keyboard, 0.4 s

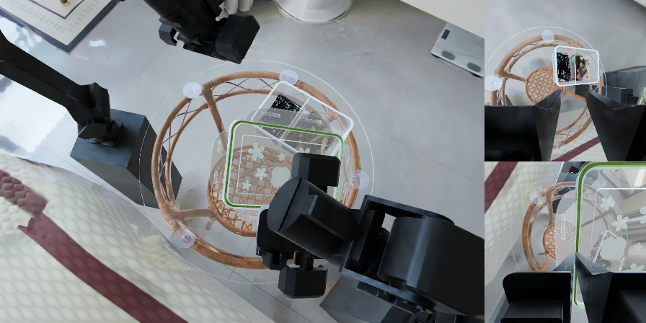R 67 500 94, -33 87 38, 11 -36 93, 1. L -22 478 362, 52 85 -1, 72 -45 -53, 30. Camera 721, 0 94 33, 100 0 0

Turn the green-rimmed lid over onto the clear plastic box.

R> a5 r8 s4 i3 q6 l1 x1
